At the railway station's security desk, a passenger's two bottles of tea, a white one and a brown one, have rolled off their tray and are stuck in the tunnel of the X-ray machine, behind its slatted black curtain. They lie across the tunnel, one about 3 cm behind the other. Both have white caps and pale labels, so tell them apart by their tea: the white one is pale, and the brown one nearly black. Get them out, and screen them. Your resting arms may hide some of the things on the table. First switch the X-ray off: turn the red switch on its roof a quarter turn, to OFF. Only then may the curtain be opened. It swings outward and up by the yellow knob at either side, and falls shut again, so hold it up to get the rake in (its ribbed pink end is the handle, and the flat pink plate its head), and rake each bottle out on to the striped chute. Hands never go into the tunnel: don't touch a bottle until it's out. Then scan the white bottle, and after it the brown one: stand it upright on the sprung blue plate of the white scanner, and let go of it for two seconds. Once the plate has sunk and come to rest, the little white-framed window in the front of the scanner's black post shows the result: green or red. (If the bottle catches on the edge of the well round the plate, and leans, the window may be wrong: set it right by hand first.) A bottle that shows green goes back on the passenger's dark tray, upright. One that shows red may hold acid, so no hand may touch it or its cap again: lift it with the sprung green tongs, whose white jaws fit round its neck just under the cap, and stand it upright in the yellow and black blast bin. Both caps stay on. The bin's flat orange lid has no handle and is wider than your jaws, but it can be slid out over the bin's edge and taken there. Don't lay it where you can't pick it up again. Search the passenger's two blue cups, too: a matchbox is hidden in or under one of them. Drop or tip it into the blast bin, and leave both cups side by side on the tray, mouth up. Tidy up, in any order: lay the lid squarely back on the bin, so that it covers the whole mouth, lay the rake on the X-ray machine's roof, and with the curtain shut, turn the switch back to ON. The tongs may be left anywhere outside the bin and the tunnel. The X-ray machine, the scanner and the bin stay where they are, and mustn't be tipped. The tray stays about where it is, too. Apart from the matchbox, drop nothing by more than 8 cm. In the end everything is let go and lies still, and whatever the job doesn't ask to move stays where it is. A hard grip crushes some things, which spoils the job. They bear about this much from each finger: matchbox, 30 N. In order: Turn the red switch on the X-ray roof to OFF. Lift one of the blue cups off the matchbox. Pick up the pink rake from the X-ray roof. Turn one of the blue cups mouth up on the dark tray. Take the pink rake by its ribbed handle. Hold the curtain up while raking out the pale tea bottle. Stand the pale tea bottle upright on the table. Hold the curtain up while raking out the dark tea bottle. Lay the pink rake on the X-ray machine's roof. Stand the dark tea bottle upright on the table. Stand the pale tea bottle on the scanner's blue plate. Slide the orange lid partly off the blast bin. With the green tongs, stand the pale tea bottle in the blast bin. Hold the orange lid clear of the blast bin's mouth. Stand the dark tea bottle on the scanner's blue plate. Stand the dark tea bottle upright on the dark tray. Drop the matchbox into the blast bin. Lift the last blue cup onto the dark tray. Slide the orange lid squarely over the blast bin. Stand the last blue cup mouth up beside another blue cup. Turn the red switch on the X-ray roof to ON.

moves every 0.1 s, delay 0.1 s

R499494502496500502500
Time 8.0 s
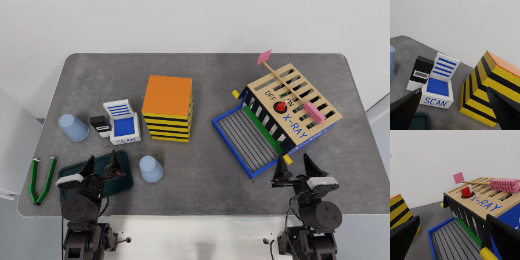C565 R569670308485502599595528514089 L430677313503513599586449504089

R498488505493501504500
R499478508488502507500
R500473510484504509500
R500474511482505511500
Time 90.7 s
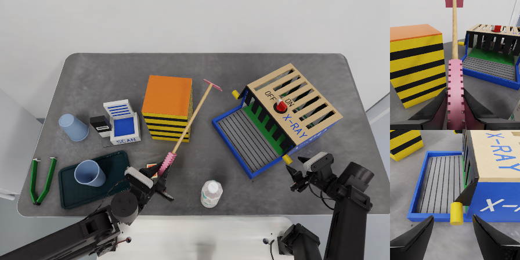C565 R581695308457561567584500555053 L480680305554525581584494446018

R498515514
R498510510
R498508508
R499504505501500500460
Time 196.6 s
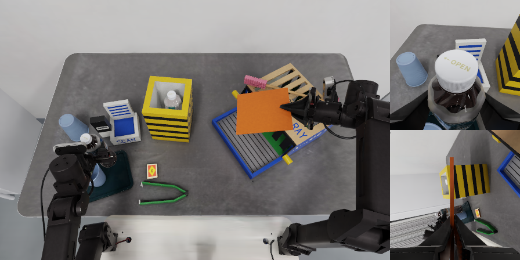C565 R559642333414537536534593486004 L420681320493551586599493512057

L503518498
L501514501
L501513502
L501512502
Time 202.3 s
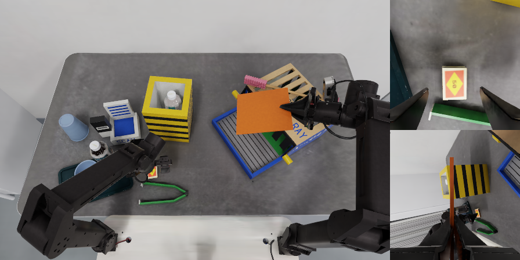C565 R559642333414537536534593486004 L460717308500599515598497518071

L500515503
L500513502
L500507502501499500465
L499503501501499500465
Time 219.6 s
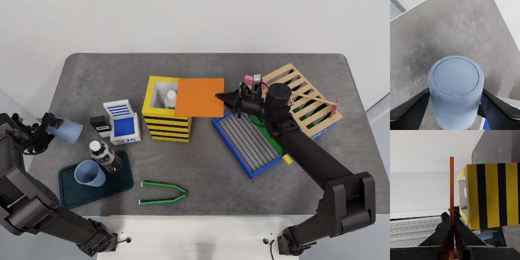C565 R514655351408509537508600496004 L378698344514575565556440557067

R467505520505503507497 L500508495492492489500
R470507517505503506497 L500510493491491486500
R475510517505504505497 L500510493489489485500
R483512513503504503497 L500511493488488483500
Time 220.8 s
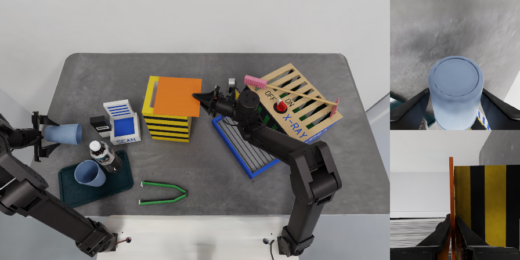C565 R497665358407500537500600500007 L376702340531582549497450586067

R501502504 L502511492486487484500
R501502503 L503512492485487484500
R501502502 L503512491485487484500
R508504498 L504513492484487485500
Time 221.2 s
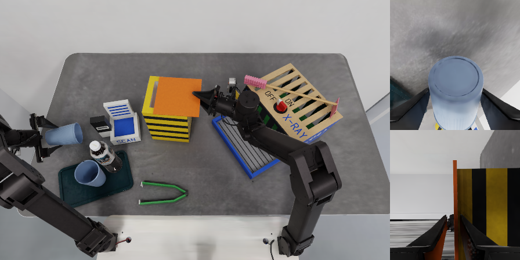C565 R497665358408499539499600501019 L376705340539582542473467590067

R516504494 L503513491484487485500
R520501493 L504514491484488485500
R519495492 L504515491484488485500
R514497493 L504518492486490487500
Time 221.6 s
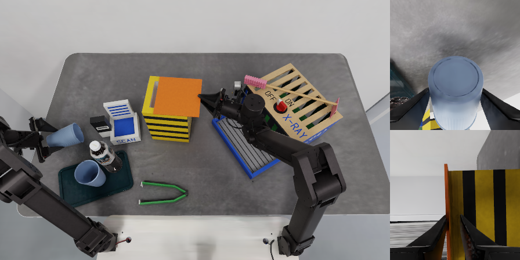C565 R502667357409500541500600500019 L375708339545581536457484589067

R511497494 L504520492488491489500
R506497496501499500481 L504519493492495493500
R503496498501499500481 L504516494495498496500
R501497498501499500492 L505511496497500497500
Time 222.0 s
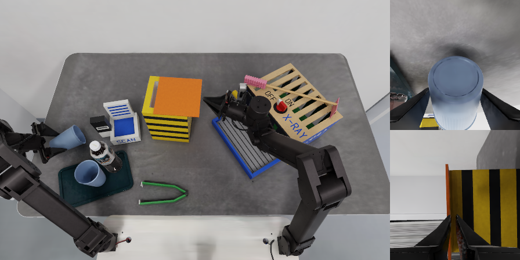C565 R506667356409500541500600500009 L375713338550580532446500584067

R501497499 L505508495497500497500
R494497500 L505505495497500497522
R488496500 L505505495497500497522
R483497501 L505505495496500498514
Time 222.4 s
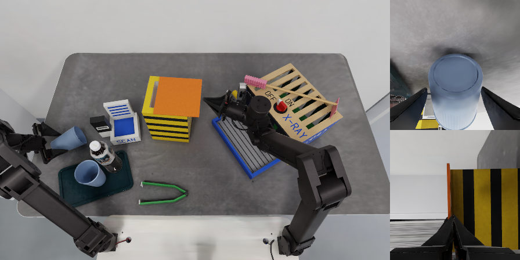C565 R506667355408499540500600501000 L375715338551580533446499584074

R482501502 L504505494496500498500
R482503502 L504505495496500498500
R483504502 L503504496
R486503502 L502502498494502503500
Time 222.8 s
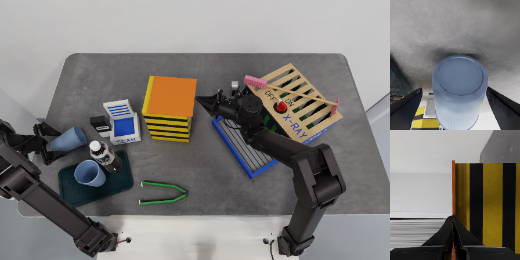C565 R498665356408498539499600502000 L376715338552579531446502584087

R488503502 L503500499489503507500
R493503501 L503499501486504511500
R496503501 L503499501484503512500
R505500500 L502499500484502514500
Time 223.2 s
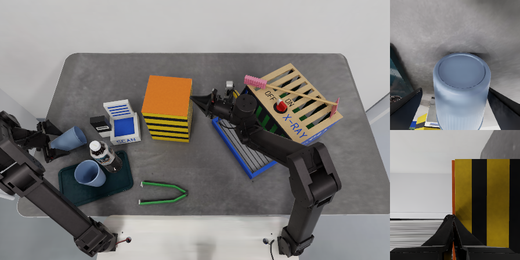C565 R495665356408499539499600502000 L377716338546587519449508586087

R512497499 L502500498484502516500
R517495498496500494514 L501500498485501517500
R518492497494500489508 L499497500487501519500
R514494496492499485511 L498495501489501520500
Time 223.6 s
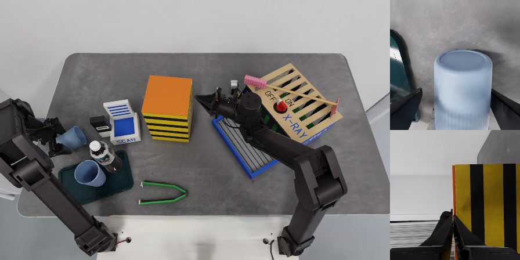C565 R499664356409504540504600499006 L379718337529596499450516585087

R512498496491499482505 L498495501490500520500
R511502495490499481511 L498496501491500521500
R511502495490500480508 L498496501492500522500
R512502495490501480512 L498495501494500523500
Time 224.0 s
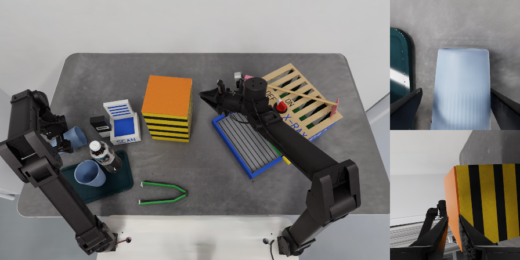C565 R502660355411526537524597490018 L380718338505599485449516584087

R513502495490501481509 L497495502496500523500
R509503495493500487505 L496495502498499516500
R507504496494499489509 L495495502500499514500
R507505497493500488508 L496495501500499515500
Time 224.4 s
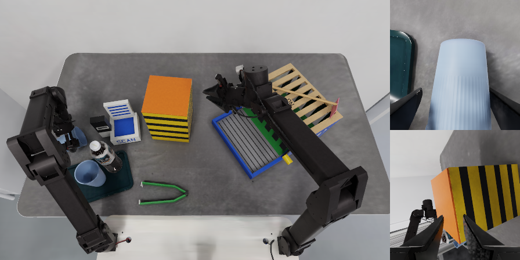C565 R506659355418546535542589482030 L380718338484596479447509584087

R508502496494500487505 L497494503500500516500
R508502495493500487507 L498494504501501517500
R508503495492500486507 L497494503501500518500
R507504496494500489500 L496494503501500515500
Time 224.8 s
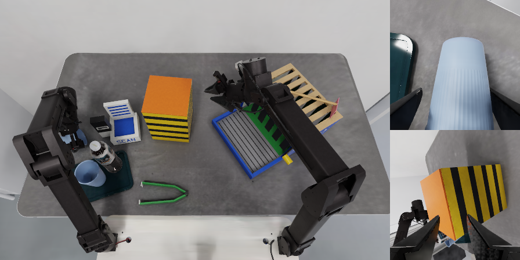C565 R508658354426559531554581476040 L380718338467592478447501585087

R505505496496500493500 L496495503502500509500
R502505498498500497500 L496495502502499504500
R501503499 L495495501501499503500
L496495501
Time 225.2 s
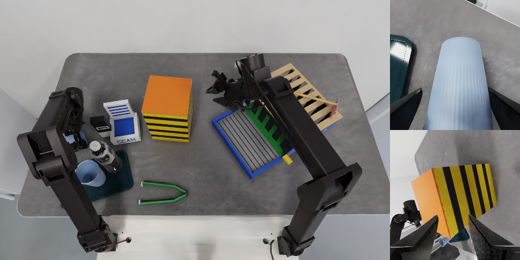C565 R509659354430565529560576474042 L380718339459589478447496585087

L496495500
L497497500
L498497500
L499498500
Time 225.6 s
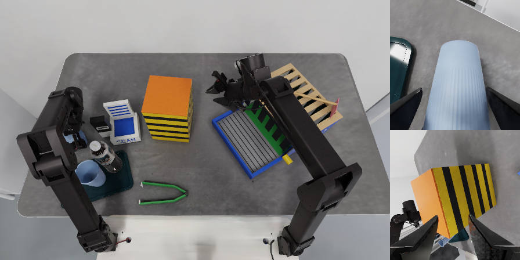C565 R509659354430566529560575473042 L379718339458588478447495585087

hold
hold
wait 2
L500500502500503500500
L500500504500506500500
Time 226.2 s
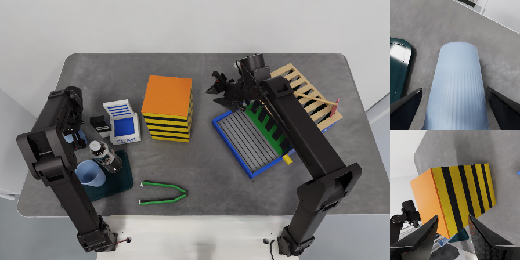C565 R509659354430566529560575473042 L379717339457588479447495585087

L500500504500505500480
L501501502500503500480
L501501501500502500489
hold
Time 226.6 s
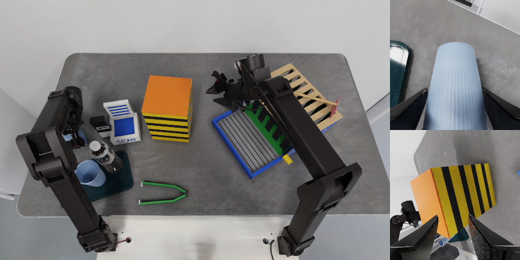C565 R509659354430566529560575473042 L379717339457588480450495586073

hold
hold
L502497497499499494506
L503493493498497488500
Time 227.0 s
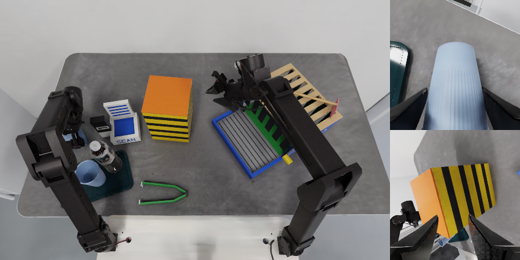C565 R509659354430566529560575473042 L379717339457588481451495587073

L503488488498496482500
L504488484498495479500
L506487484499495477500
L508486485500495476500
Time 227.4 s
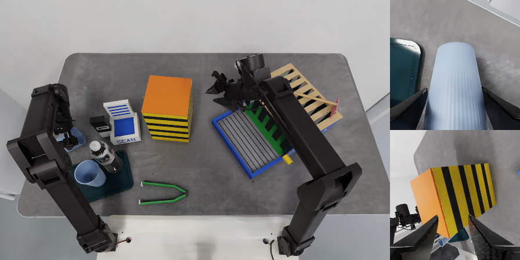C565 R509659354431566529560575473042 L380711336476595479446506584073

R506499502502499497500 L508487485503495476500
R513499503505499494500 L509489484505495477500
R524497506509497490500 L508489484507494478500
R532495507512496486500 L508487485509494479500
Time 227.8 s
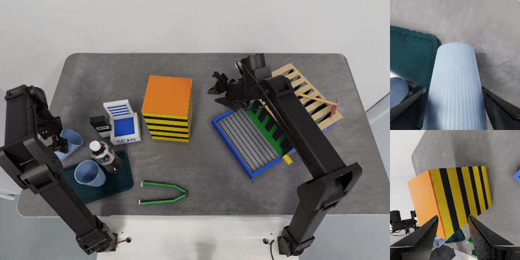C565 R511660354433568529564573476042 L381706331505598483443517580073

R536492507512494484500 L508491484510493479500
R536492506511492483500 L509492484510493479500
R536495505510491483500 L509494484511493480500
R536500503508491482500 L509495484512493481500
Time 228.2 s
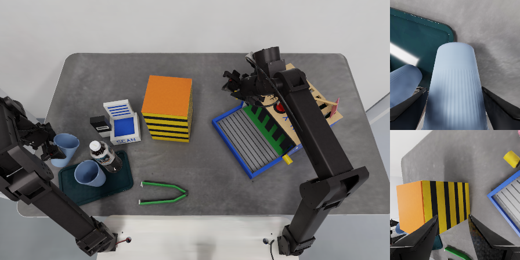C565 R524658357444575535578562492042 L383702325529596496440522577073

R536500502507491482500 L507497484515492483500
R535499501507490482500 L506497485517491484500
R535501499507490482500 L505497486518491486500
R535502498507490482500 L505497486519490487500
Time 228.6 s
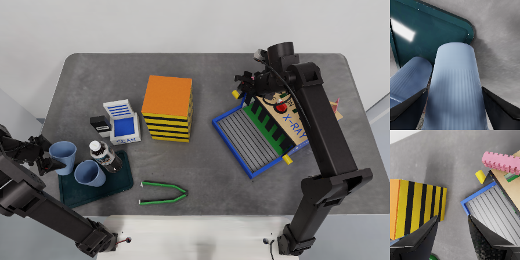C565 R537659357458583537590543506042 L385701317547587514436522574073

R535501497506490482500 L505496486519490489500
R535499496506490482500 L504496487520489490500
R535500493505490482500 L504495487521488492500
R535500492505489482500 L503495487521488493500
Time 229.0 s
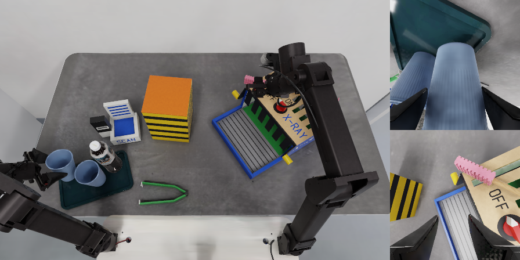C565 R550662356473588538596520520042 L386701310554575539429516568073

R535501491504489482500 L502494488520488495500
R532502492503489484500 L501495491517490496500
R522500494502493489500 L500494497513493498500
R517499495501494491500 L500494502508496499500
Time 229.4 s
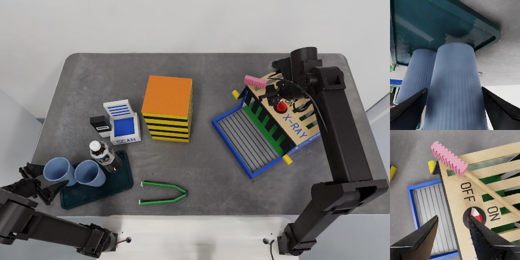C565 R563664353487591539594499533042 L387700304551562559421508561073

R515499495501494492500 L500494504505498499500
R516500494500495493500 L499495504503498499500
R514499495500496494500 L500495504503498499500
R509498496500497496500 L500495503503498499500
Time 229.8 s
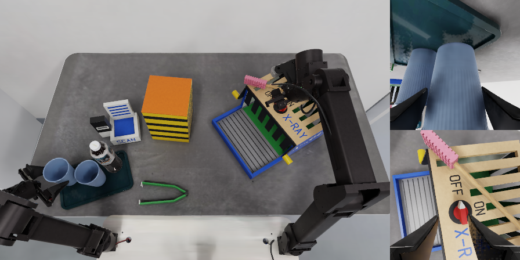C565 R569665352494592538591489540042 L387700304551561561420506560073

R507498497500497497500 L500496502
R507498497500497497500 L500498501
R508498496500498497500
R508498496500498497500
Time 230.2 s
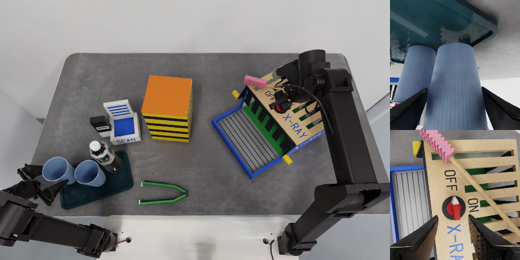C565 R573665351498593537589485544042 L387699305550559563419505559073

R508498496500498497500
R505498497
R502497498
R500497499
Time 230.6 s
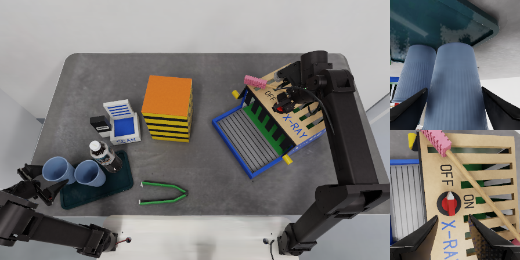C565 R575666350500593536587482546042 L387698305550559564419505559073

R500497499
R500496499
R500497499
R500497499
R499498500
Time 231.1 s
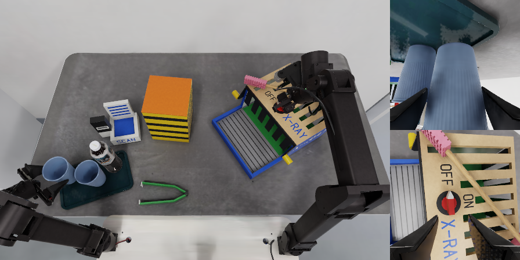C565 R575665350500593537587481546042 L387698305550559564419505559073

hold
hold
hold
hold
